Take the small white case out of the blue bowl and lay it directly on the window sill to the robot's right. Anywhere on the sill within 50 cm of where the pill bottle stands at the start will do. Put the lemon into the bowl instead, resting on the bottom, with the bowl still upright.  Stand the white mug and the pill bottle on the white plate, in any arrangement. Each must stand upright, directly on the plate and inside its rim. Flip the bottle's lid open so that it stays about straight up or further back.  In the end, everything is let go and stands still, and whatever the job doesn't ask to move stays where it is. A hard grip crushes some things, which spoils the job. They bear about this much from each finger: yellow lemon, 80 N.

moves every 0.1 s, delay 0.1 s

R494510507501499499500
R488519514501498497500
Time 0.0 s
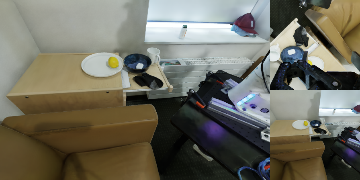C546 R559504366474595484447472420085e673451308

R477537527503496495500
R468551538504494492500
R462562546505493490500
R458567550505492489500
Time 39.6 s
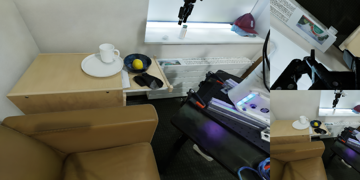C546 R587566473499600502429500430059e616444371

R541509596498509499500
R541509598498509499500
R539509594498508499500
R536509590498507499500
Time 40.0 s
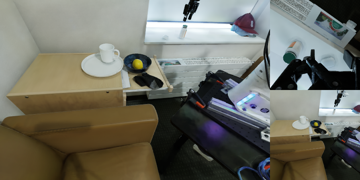C546 R601567493499600501422500437059e615452383

R526508575498505499500
R517507562499504499500
R505506543
R496504529
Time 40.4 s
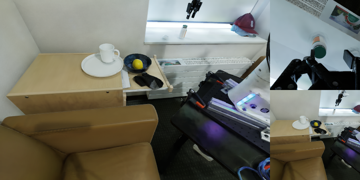C546 R615569514500600501417500444059e617465398

R491502519
R491500513
R492500510
R493500509
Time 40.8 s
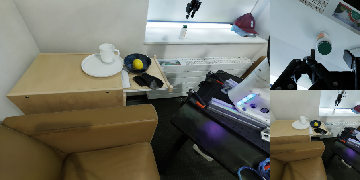C546 R615569517500600501417500444059e617470401

R494499510
R495496511
R497493511
R498492508
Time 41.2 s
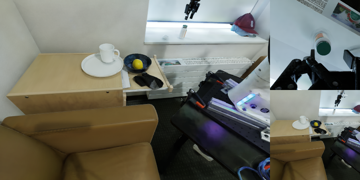C546 R614571518500600499417499444059e617472403

R499493504
R499496501
hold
R500501497
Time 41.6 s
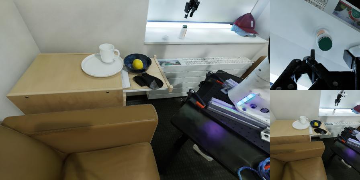C546 R614569520500600500417500444059e617473403

R500501497
R500501497
R500501497
R501501497
R501501497
R501500498
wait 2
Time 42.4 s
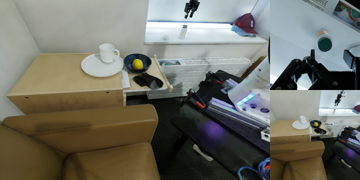C546 R614570520500600500417500444059e616473403

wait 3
R500512500500502500500
R500525501500505500500
R500534502500505500500
R500540505501503500500
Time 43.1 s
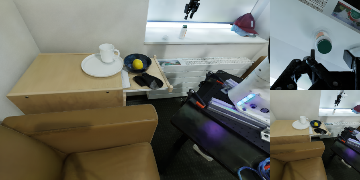C546 R614572519500600499416500446059e616473403

R499535506
R498528507
R498521507
R497517507
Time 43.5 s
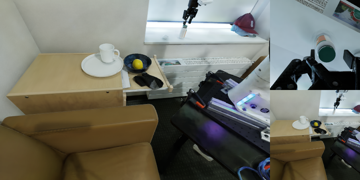C546 R614581518501600498415500448059e616476405

R497512507
R497509507
R497507507
R497506507
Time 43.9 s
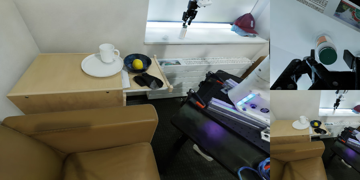C546 R614584518501600499415500448059e615478406

R497505506
R497505506
R497505506501500501460
R498504505501500501460
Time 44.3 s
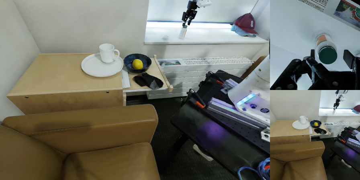C546 R614584519501600499415500448059e615478406

R500502504500500501460
R501500504500500500460
R501499503500500500461
R500499502500500500461
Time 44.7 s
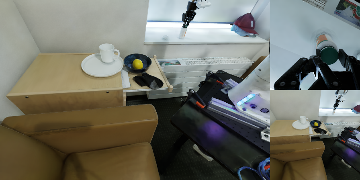C546 R614585520500600500415500448039e616479406

R500498501500500500461
hold
hold
hold
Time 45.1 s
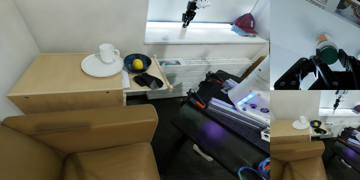C546 R614585520500600500415500448039e616479406

hold
R500499498
R500499498
R500499498
R500499498
R500499498
R500499498
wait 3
R500485499
R500470499
R496450491500497500490
R492436482500494499490
R479447457500484499490
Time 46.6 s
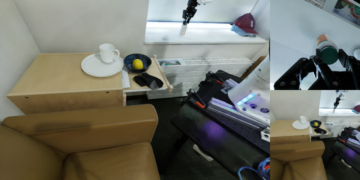C546 R613580520499600500415499448039e616477406

R466465432500475499490
R457486411499468499490
R453497401500465499490
R454501398501464499490
